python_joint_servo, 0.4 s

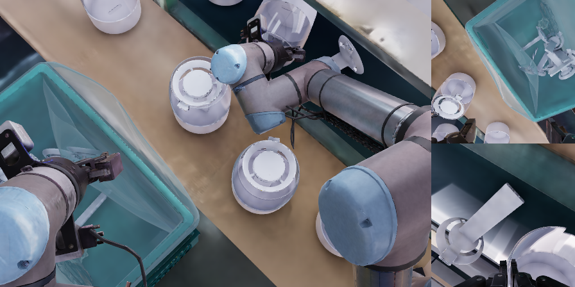R joints 105 -56 100 -149 -138 35, 655 -167 107, 35 -68 -64, 55 71 -45, 7. L joints 73 -127 112 -101 -82 -15, 365 331 424, 47 -1 -88, 1 100 -1, 87. Camera 148 156 1066, 30 -7 -95, -22 -98 0
right.servo_j([1.825, -0.985, 1.753, -2.597, -2.410, 0.618])
right.gripper.move(0.007)
left.servo_j([1.270, -2.219, 1.952, -1.770, -1.436, -0.256])
left.gripper.move(0.087)

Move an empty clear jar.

right.servo_j([1.834, -1.022, 1.744, -2.547, -2.412, 0.630])
right.gripper.move(0.000)
